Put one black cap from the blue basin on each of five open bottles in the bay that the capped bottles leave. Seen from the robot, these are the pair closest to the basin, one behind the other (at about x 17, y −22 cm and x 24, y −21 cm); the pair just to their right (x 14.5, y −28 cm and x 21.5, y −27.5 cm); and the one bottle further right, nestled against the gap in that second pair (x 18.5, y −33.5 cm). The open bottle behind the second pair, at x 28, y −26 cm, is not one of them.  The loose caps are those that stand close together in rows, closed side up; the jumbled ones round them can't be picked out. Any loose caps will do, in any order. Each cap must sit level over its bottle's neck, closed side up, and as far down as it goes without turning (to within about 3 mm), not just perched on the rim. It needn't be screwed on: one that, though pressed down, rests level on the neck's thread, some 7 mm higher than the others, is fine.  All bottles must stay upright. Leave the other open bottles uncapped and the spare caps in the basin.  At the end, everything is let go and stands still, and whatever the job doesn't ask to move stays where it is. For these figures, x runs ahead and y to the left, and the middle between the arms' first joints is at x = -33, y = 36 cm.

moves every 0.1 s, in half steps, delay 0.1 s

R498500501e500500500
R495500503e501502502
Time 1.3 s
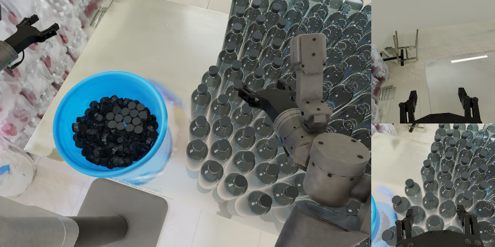C569 R542613318493558581600501508072e525611198 L394643396543522588590500456072e342674277

R488500508501498502500e499504503
R480500513504496502500e501506504
R475502517505496504500e501510504
R467502520505496504500e500512507
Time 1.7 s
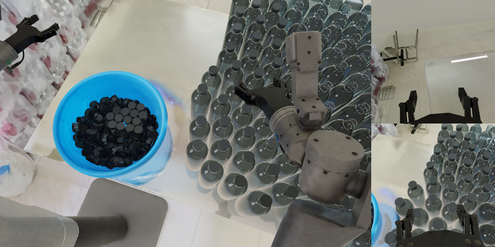C569 R539613321491557582600503509072e525612199 L394643396543522588590500456072e342674277

R462500523506496506500e502512511
R455498526506494506500e502512513
R448498530506494506500e502512518
R440494533506492506500e505512521
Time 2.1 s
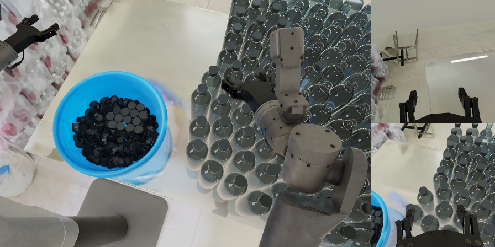C569 R531614325486554583599506512072e525614200 L394643396543522588590500456072e342674277

R433494533506490506500e504512524
R424492534507488507500e505510525
R417492534506488508500e506508530
R413492532504488507500e506506534
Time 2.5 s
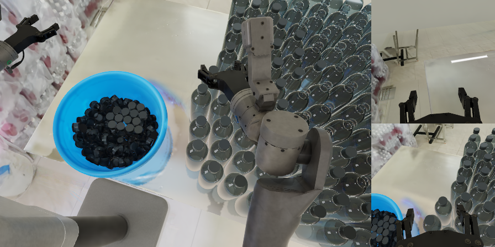C569 R516613332477549584597512520072e526616206 L394643396543522588590500456072e342674277

R408490531503486505500e506504537
R403488527502486503500e507500539
R399488522501486502500e507494539
R396490517500484500500e507490539
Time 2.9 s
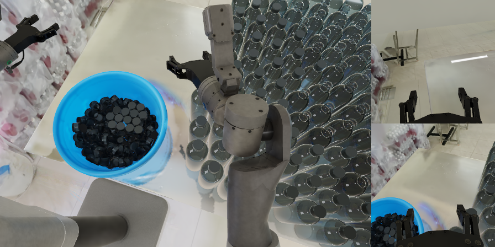C569 R499612337469548582595515527072e527617212 L394643396543522588590500456072e342674277

R397494512497484499500e505486540
R401498507496486498500e505482540
R405500502497486495500e506478537
R407506495496486493500e505474535
